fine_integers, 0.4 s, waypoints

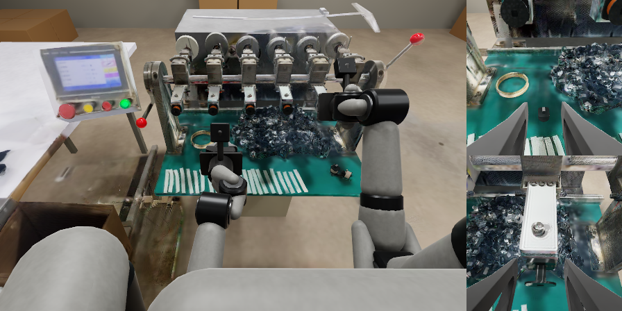R 605 -197 241, 84 1 -55, 1 -100 0, 41. L 525 87 166, 98 0 -22, 0 -100 0, 30. Base. Camera 63 58 600, 70 0 -71, 0 -100 0
60522,-19686,24090,-27553,-120,-14924,4085,52513,8731,16643,24528,-37,19602,3046,0,0,0

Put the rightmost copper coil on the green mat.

59843,-19788,24869,-27402,-146,-15277,4208,52513,8732,16636,24542,-48,19587,2961,-3,-8,2
